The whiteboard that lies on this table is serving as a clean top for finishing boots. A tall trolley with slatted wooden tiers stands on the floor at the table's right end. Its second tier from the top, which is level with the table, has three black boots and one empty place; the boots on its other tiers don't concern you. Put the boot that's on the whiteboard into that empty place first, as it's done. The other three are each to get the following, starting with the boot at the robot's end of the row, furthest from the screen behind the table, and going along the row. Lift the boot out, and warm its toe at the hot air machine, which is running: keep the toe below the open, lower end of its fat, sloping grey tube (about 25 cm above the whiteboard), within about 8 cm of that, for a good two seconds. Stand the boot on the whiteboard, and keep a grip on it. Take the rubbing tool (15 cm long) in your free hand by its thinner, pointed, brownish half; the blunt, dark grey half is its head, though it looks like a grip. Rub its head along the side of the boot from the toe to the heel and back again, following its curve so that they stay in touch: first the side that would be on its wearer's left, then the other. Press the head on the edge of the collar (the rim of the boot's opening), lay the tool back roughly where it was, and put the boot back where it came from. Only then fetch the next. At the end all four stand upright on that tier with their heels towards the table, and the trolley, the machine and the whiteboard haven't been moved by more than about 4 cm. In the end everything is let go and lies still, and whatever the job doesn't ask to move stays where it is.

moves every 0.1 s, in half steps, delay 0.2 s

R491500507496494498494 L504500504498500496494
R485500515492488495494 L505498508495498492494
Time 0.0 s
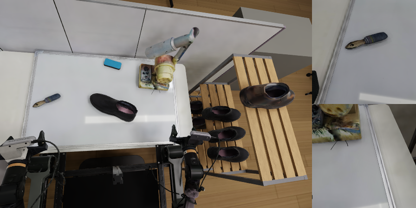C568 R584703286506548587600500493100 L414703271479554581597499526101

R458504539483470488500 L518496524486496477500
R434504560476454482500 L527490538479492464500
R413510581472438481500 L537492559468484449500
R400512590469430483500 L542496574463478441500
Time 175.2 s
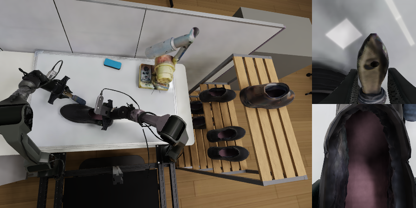C568 R477746304436576510510496599074 L433754335539592501547479586026

R503504492 L553506487498512502490
R503504494 L553506487498510502490
R503504494 L554504485496510502490
R503504494 L556502485498508502490
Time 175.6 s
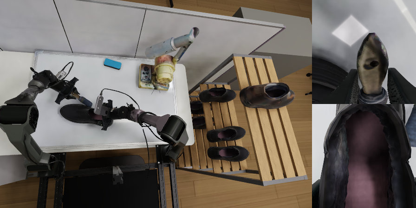C568 R477746304436576509510496599074 L443754334539592497554479581025

R503504494 L556502485498508502490
R503504494 L556502485498508502490
R503504494 L557502487498508502490
R503504494 L557502489500508502490
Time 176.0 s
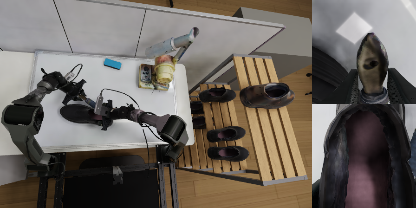C568 R477746304436576509509496599074 L452754332539592495558480579025

R503504494 L559500489500512500490
R502504496 L561500491502514500490
R502504496 L563500493502516500490
R502504496 L563502491500518500490
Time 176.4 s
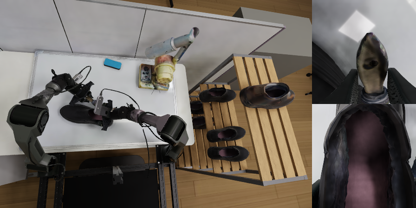C568 R477746304436576509509496599074 L462753330538592493562480575025

R502504496 L559506491500516502490
R502504496 L553506489500514502490
R502504496 L543506488500512502490
R502504496 L533508489498510502490
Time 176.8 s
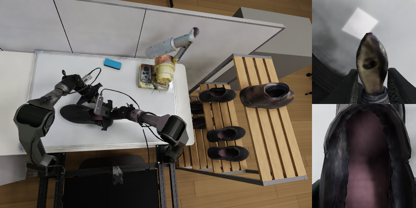C568 R477746304436576509509496599074 L472753329538592491569478569025

R502504498 L519508494498506502490
R502504498 L506508499
R502504498 L500508500
R502504498 L500508500
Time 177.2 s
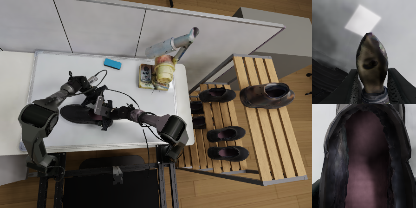C568 R477746303436576509509496599074 L477753328538592489572478566025

R502504498 L500508500
R502504498 L500506500
R502504498 L500506502
R502504498 L498504502
R502504498 L498502502
R502504498
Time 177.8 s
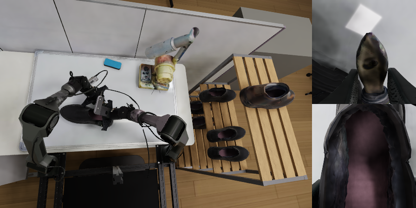C568 R477746303436576509509496599074 L478753328538592489572479566025

R502504498
R502504498 L487500515504514504490
R502504498 L477502528507528509490
R502504498 L462502525505520508490
R502504498 L448500516503506506490
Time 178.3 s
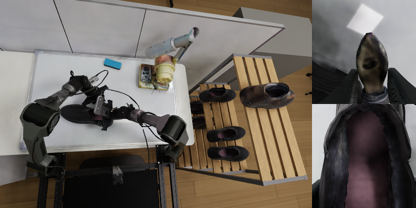C568 R477746303436576509509496599074 L478753329536592487574479564025

R502504498 L437502509500494504490
R502504498 L427502506498490502490
R504504498 L424500501498488502490
R504504500 L426498499498486500490
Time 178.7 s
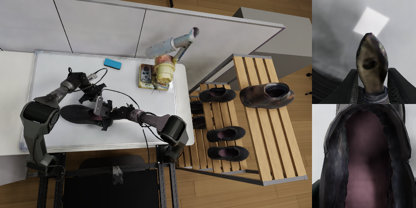C568 R477746303436576509508496600074 L472754332533593487577481561025

R504504500 L430496500500488500490
R504504500 L432496500500490500490
R504504500 L434496502502492500490
R504504500 L433498504502494500490
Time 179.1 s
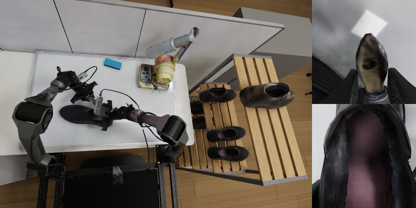C568 R477746303436576509508496600074 L461754332534593489572482568026

R504504500 L433498504502494500490
R504504500 L433498504502494500490
R504504500 L433498504502492500490
R504504500 L433496504502492500490
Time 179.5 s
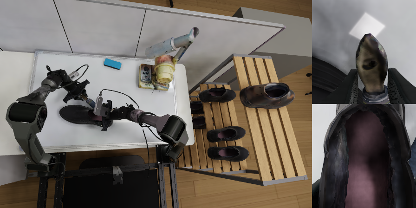C568 R477746303436576508508495600074 L451755333534593490569483571026

R504504500 L434496502502492500490
R504504502 L434498502502490500490
R504504502 L434498500502488500490
R504504502 L432498498502484500490
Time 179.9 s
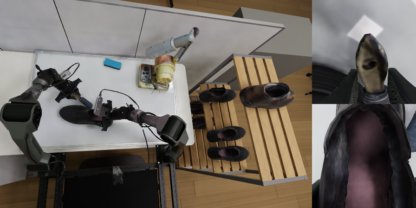C568 R477746303436576508507495600074 L442755334534594491565483574026

R504504502 L430500494502480500490
R506504503 L428500492504478500490
R506504505496506500490 L427500486504476500490
R506504505496506500490 L427502484504472500490
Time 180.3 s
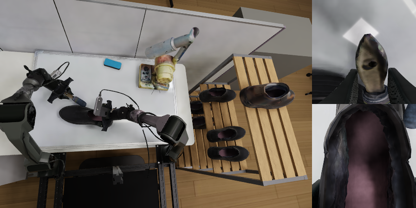C568 R477746303436576508506495600074 L432755333535593494558484580026

R506504505496508500490 L428502480504470500490
R505506507496508500490 L430502476504466500490
R505506507496508500490 L432502472506464501490
R505506507496508500490 L436502470506462503490
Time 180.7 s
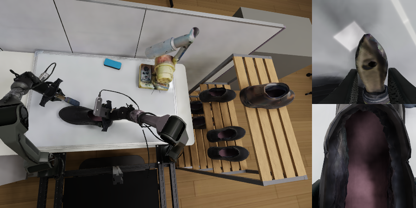C568 R477746302436576508505494600074 L421756330536593499545484588026

R507506507496510500490 L441502467504462502490
R507506507496510500490 L443502465504462502490
R507506509494510499490 L452502470504466502490
R505504508494512499490 L460502474504470502490
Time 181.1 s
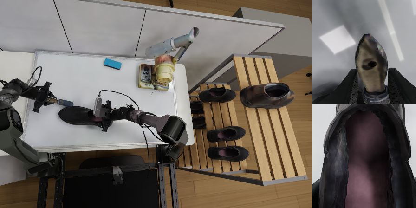C568 R476745302436576507504494600074 L412757323535593506528484595026

R507504509494512499490 L471500487504482500490
R507506509494512499490 L476498500504490500490
R507506509494512499490 L475494516506496499490
R507506509494512499490 L473490528504498496490
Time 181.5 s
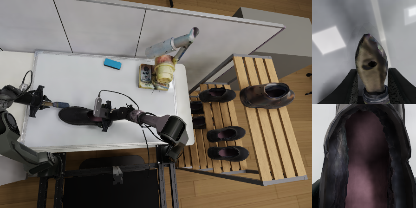C568 R476745302436576507503493600074 L408757319534593509516484597026

R507506509494512499490 L478478544506494497490
R507506509494512499490 L487468553506488497490
R507506509494512499490 L505450553510482499490
R507506509494512499490 L520436550512476501490
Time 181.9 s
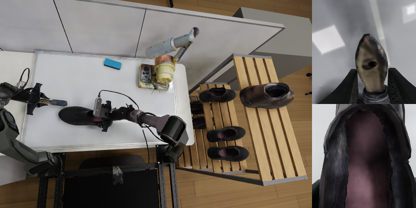C568 R476745302436576507503493600074 L404756323535593511517482597026

R507506509494512499490 L546418544520490506490
R507506509494512499490 L561402539525502510490
R507506509494512499490 L574396531528524519490
R507506509494512499490 L583398517530538523490
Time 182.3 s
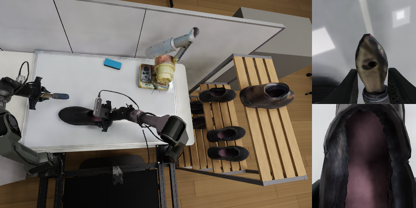C568 R476745302436576507503493600074 L409747329533593517512478597026

R507506509494512499490 L588402508532552529490
R507506509494512499490 L588404502535558531490
R507506509494512499490 L593410496537564533490
R507506509494512499490 L595414492539568534490
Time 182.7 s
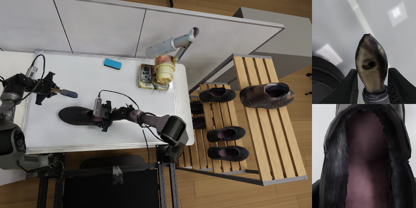C568 R476745302436576507503493600074 L424731331527593524538467586026

R507506509494512499490 L589430490536566529490
R507506509494512499490 L583442487532560527490
R507506509494512499490 L559458493524544518490
R507506509494512499490 L538470499521528512490
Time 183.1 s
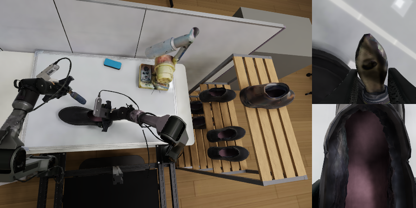C568 R476745302436576507503493600074 L440720329521593529574465558026

R507506509494512499490 L517478508516514503490
R507506509494512499490 L507482511512504501490
R507506509494512499490 L501484512510500499490
R507506509494512499490 L501484512510498499490
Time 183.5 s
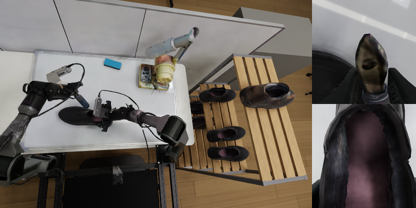C568 R476745302436576507503493600074 L447717327520593531585468542026

R507506509494512499490 L501484512510498497490
R507506509494512499490 L501484514510498497490
R507506509494512499490 L501488512508498497490
R507506509494512499490 L501492508
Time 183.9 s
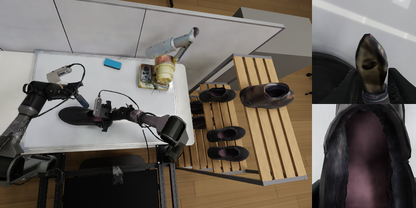C568 R476745302436576507503493600074 L447716327520593532585468541026

R507506509494512499490 L500496504
R507506509494512499490
R507506509494512499490
R507506509494512499490
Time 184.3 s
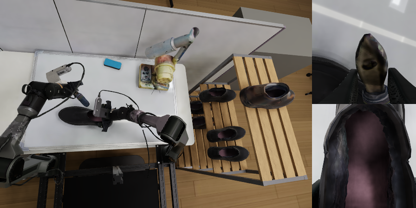C568 R476745302436576507503493600074 L447715328520591535585466540026

R507506509494512499490
R507506509494512499490
R507506509494512499490 L500502498
R507506509494512499490 L500502496500498500490
R507506509494512499490 L501506488500494500490
R507506509494512499490 L504510480502490500490
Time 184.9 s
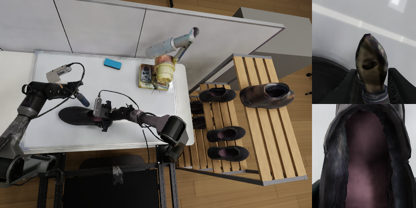C568 R476745302436576507503493600074 L447715328521591535585465540026

R507506509494512499490 L506516474502488502490
R507506509494512499490 L512518473502490502490
R507506509494512499490 L516518477
R507506509494512499490 L520516482
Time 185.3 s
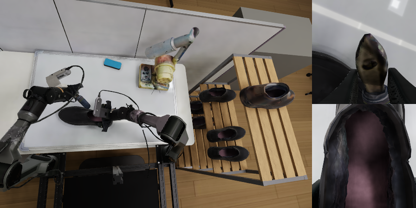C568 R476745302436576507503493600074 L448717325519591537583465544026

R507506509494512499490 L519514488
R507506509494512499490 L520518484
R507506509494512499490 L516518481
R507506509494512499490 L512518481494502501490
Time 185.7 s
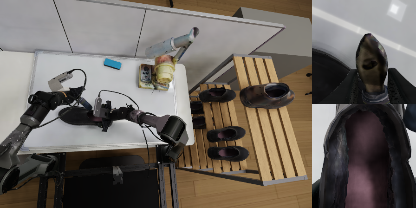C568 R476745302436576507503493600074 L450718323518590540582463545026

R507506509494512499490 L510518481492502501490
R507506509494512499490 L508518481490504501490
R507506509494512499490 L508518481490504503490
R507506511494512499490 L508518481490504503490
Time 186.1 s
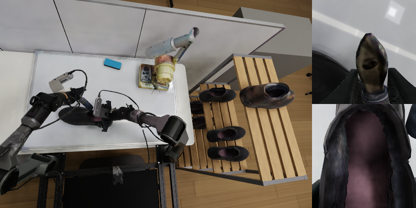C568 R476745302436576507503493600074 L451718323518589542581462545026

R507506509494512499490 L508518481490502501490
R507506509494512499490 L508516483492502501490
R507506509494512499490 L505514484492502501490
R507506509494512499490 L505516484492502501490
R507506509494512499490 L505514484492502501490
R507506509494512499490 L505514484492502501490
R507506509494512499490 L501512488492502501490
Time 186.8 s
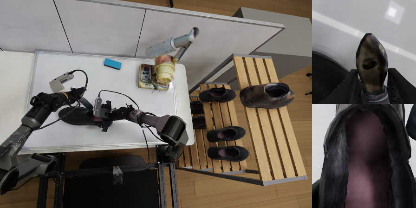C568 R476745302436576507503493600074 L451718323518589542581462544025

R507506509494512499490 L497508492492502501490
R507506509494512499490 L484498501492502501490
R507506509494512499490 L469488511492500501490
R507506509494512499490 L446486521490490497490
R507506509494512499490 L425486532488478495490
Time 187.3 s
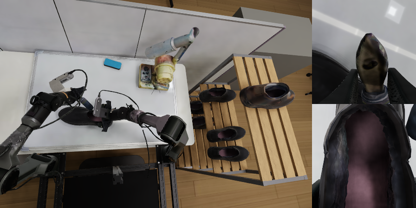C568 R476745302436576507503493600074 L451718323519589541581462545025

R507506509494512499490 L402504538485454487490
R507506509494512499490 L390520543482434478490
R507506509494512499490 L381544534474420472490
R507506509494512499490 L379560526471410467490
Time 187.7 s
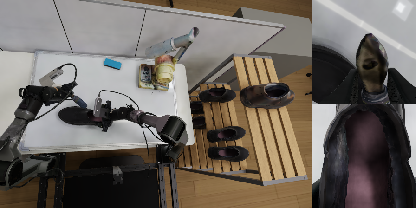C568 R476745302436576507503493600074 L440720325517593533572465561025

R507506509494512499490 L380572514467408465490
R507506509494512499490 L381578508467408465490
R507506509494512499490 L380586499467408465490
R507506509494512499490 L378588493467410465490
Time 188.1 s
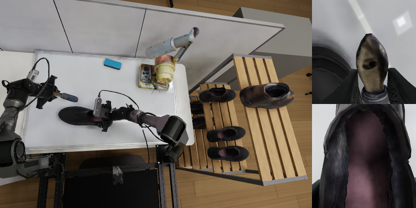C568 R476745302436576507503493600074 L421732326521595522529473592025

R507506509494512499490 L386588492471416467490
R507506509494512499490 L394586491474422472490
R507506509494512499490 L420578495484440480490
R507506509494512499490 L438572501491456489490
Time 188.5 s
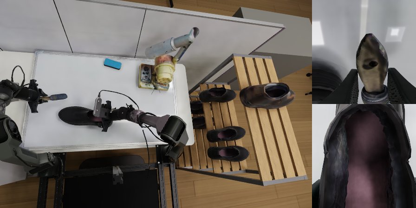C568 R476745302436576507503493600074 L405749322531594513479493597025

R507506509494512499490 L455554508500474498490
R507506509494512499490 L467544509504486500490
R507506509494512499490 L475528508504492502490
R507506509494512499490 L477518506504496504490
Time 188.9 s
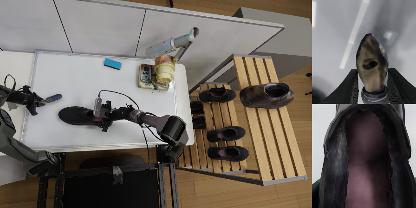C568 R476745302436576507503493600074 L399761320536592513458504591025

R507506509494512499490 L477508506504496504490
R507506509494512499490 L478504504504496504490
R507506509494512499490 L480502504504496504490
R507506509494512499490 L478502504504496504490
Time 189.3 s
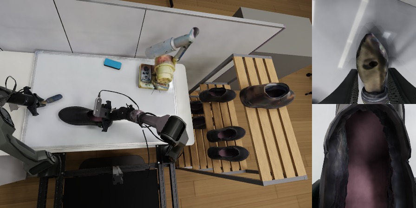C568 R476745302436576507503493600074 L398764320536592513457504590025

R507506509494512499490 L478500504504496504490
R507506509494512499490 L478500504504496504490
R507506509494512499490 L482500504
R507506509494512499490 L488500505
R507506509494512499490 L494500503
